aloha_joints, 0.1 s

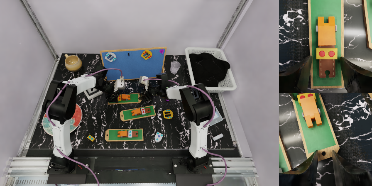R joints 19 121 66 8 -49 -38, 403 -48 26, 19 86 -47, 98 -21 1, 24. L joints -16 121 81 -32 42 63, 393 95 26, 3 -70 -71, -100 -5 0, 53. Camera -124 -21 889, 54 -2 -84, 0 -100 2
[-0.287, 2.117, 1.420, -0.560, 0.730, 1.103, 0.63, 0.328, 2.108, 1.153, 0.143, -0.855, -0.665, 0.29]

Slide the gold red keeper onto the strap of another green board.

[-0.288, 2.112, 1.423, -0.563, 0.748, 1.106, 0.64, 0.329, 2.121, 1.149, 0.101, -0.834, -0.674, 0.29]
